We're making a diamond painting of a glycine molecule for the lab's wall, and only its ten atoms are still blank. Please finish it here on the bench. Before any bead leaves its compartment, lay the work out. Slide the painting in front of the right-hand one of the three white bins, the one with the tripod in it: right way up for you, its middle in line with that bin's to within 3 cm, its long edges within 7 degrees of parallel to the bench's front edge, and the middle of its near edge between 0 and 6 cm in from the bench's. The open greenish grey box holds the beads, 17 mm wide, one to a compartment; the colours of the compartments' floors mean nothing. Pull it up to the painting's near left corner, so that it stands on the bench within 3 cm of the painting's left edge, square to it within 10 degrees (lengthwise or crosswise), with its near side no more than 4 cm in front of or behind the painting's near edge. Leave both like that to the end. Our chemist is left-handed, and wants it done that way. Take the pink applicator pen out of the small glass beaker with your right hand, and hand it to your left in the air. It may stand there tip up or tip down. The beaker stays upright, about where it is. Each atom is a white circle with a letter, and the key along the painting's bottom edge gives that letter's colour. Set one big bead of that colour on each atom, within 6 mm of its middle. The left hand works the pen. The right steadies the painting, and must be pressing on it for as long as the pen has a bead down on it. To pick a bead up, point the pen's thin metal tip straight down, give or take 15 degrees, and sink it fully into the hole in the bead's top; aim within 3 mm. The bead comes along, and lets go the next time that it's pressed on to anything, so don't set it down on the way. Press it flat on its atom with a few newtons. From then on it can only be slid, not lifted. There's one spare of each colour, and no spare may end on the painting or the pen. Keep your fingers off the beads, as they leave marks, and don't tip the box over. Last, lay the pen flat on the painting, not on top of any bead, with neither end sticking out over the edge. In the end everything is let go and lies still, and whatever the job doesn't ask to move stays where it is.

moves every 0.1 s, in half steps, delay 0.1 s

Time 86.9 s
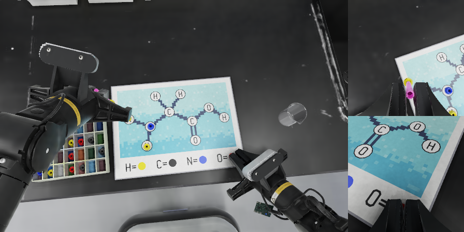C575 R546660270453561563580501559000 L474621295515581556596501474006

R504510494 L605516542504522496494
R504510494 L590512535506518494494
R504510494 L570502525508514495494
R504510494 L557492520508510495494
R504510494 L539476513508506495494
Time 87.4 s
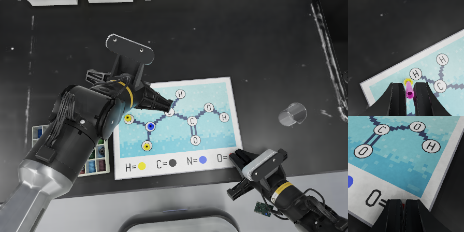C575 R546660270453561563580501559000 L492631303521583552592501461006

R504510494 L526466506508504495494
R504510494 L516460501508502495494
R504510494 L514458501508502495494
R504510494 L514458501508502495494
R504510494 L512458501508502495494
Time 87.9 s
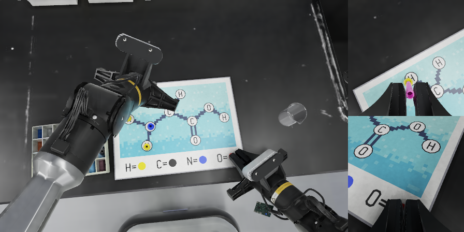C575 R546660270453561563580501559000 L494633304522582552592501460006

R504510494 L510466499506502494494
R504510494 L506474498504502496494
R504510494 L504484498
R504510494 L502492498
R504510494
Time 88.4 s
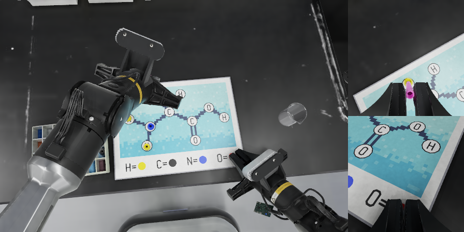C575 R546660270453561563580501559000 L496628305525580555591500459006

R504510494
R504510494
R504510494
R504510494
R504510494
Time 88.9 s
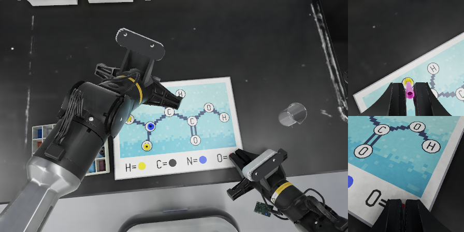C575 R546660270453561563580501559000 L496628305525580554591500459006

R504510494 L498510502
R504510494 L496520506500498500494
R504510494 L498528506
R504510494 L496538506
R504510494 L496544504
R504510494 L496544502
R504510494 L496540502
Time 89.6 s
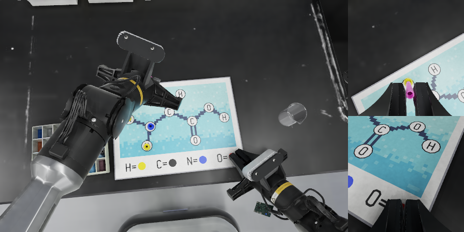C575 R546660270453561563580501559000 L496631305525580555591500459006

R504510494 L496536502
R504510494 L494542498496498502494
R504510494 L493548491492498503494
R504510494 L491552487488498503494
R504510494 L491554485486498505494
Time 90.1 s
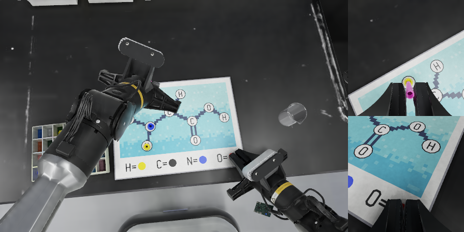C575 R546660270453561563580501559000 L495635305524581554591500459006

R504510494 L489554483486500505494
R504510494 L488560477483500507494
R504510494 L489546483488500505494
R504510494 L491534489492498503494
R504510494 L494524496494498502494
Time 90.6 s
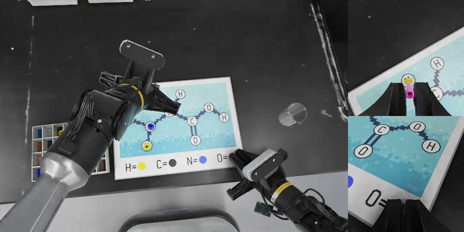C575 R546660270453561563580501559000 L495637304524581553591500458006

R504510494 L496514500498498500494
R504510494 L498504504502498498494
R504510494 L499494508504498496494
R504510494 L498484506
R504510494 L498474504
R504510494 L496460504
R504510494 L494452502
R504510494 L477450488500494500494
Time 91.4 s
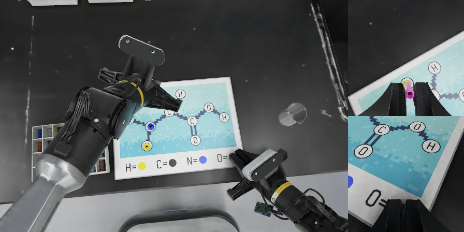C575 R546660270453561563580501559000 L496632305525580554591499458006

R504510494 L462448475500492502494
R504510494 L426468448498484502494
R504510494 L391494425498478502494
R504510494 L369516410494474504494
R504510494 L363522407496472504494
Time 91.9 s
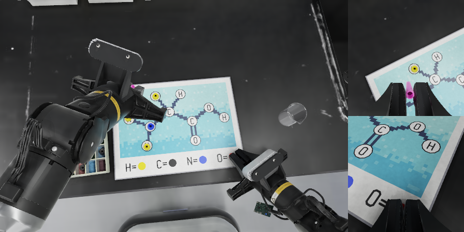C575 R546660270453561563580501559000 L485622295522580556593499464006

R504510494 L372524414498474502494
R504510494 L384530421498474502494
R504510494 L406540439496478502494
R504510494 L425548454496482504494
R504510494 L454544476496490504494
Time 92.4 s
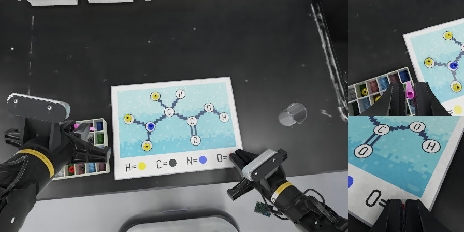C575 R546660270453561563580501559000 L462622277512579560598499481006

R504510494 L477536492496496504494
R504510494 L488530501494498502494
R504510494 L492528503494498502494
R504510494 L494530504494498502494
R504510494 L494530504494498502494
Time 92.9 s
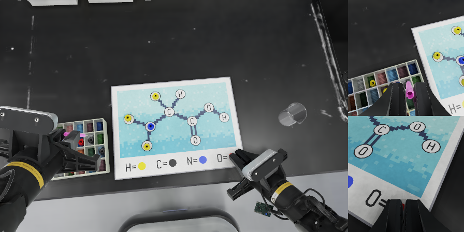C575 R546660270453561563580501559000 L459624274511579561599500483006

R504510494 L494528502494498502494
R504510494 L496520502494498502494
R504510494 L498512502
R504510494 L498506500
R504510494
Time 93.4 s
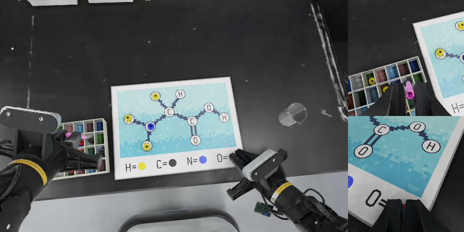C575 R546660270453561563580501559000 L458627275510580559599500484006

R504510494
R504510494
R504510494 L500508500
R504510494 L500516502
R504510494 L500526502
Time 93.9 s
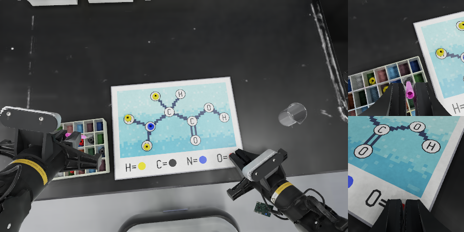C575 R546660270453561563580501559000 L458628275509580559599500484006

R504510494 L500528500
R504510494 L500528500
R504510494 L502526500
R504510494 L500530498496502500494
R504510494 L500532494492502501494
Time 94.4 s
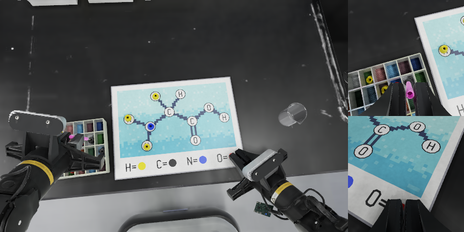C575 R546660270453561563580501559000 L458633275509581558599500485006

R504510494 L501528492490502501494
R504510494 L501526488490500501494
R504510494 L501518490494500500494
R504510494 L500512494496500500494
R504510494 L500504496500500500494
R504510494 L500496498502500498494
R504510494 L500484496
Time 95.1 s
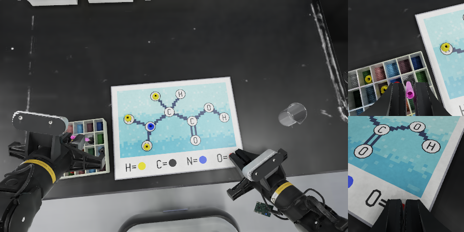C575 R546660270453561563580501559000 L458635275509581558599500484006

R504510494 L502472496
R504510494 L502458494
R504510494 L502446496
R504510494 L502434498
R504510494 L502428498
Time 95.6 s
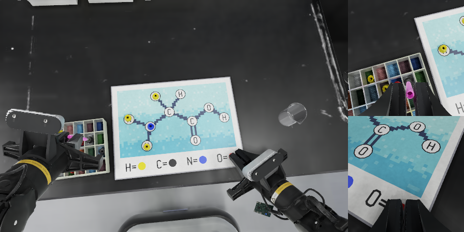C575 R546660270453561563580501559000 L458630274509581558599500484006

R504510494 L514422501500504500494
R504510494 L526420504500506500494
R504510494 L563444519500516500494
R504510494 L598472532500524500494
R504510494 L627494546500532500494
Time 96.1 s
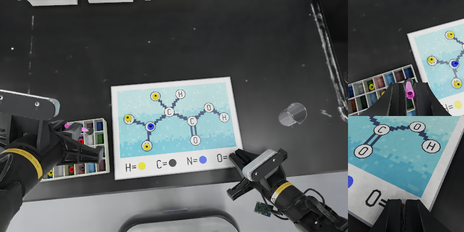C575 R546660270453561563580501559000 L464617277512581558598500480006

R504510494 L643500551500536500494
R504510494 L644508553502534498494
R504510494 L642514553504532498494
R504510494 L623524546506528496494
R504510494 L605526538506522496494
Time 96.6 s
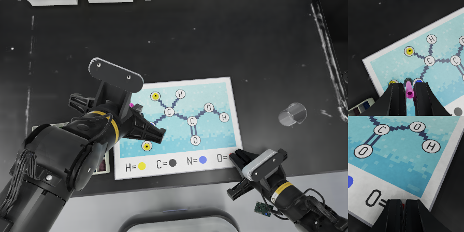C575 R546660270453561563580501559000 L490623289523583552591500459006

R504510494 L580518526506516494494
R504510494 L565506519506512494494
R504510494 L543486511508510495494
R504510494 L528472504508506495494
R504510494 L516464499508504495494
